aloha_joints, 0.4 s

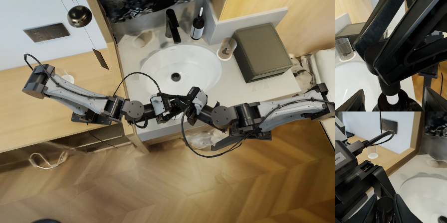R joints 105 70 59 -7 42 12, 11 -14 330, 46 86 -22, 88 -47 0, 19. L joints -101 75 45 17 -35 -1, 15 -11 273, 40 -90 -17, -92 -39 -10, 59. Camera -237 13 980, 30 1 -95, 8 -100 2
[-1.764, 1.301, 0.791, 0.300, -0.607, -0.020, 0.60, 1.832, 1.218, 1.027, -0.118, 0.725, 0.206, 0.19]

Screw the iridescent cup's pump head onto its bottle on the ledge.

[-1.725, 1.015, 0.585, 0.162, -0.380, 0.023, 0.61, 1.781, 1.184, 1.097, -0.135, 0.741, 0.204, 0.07]
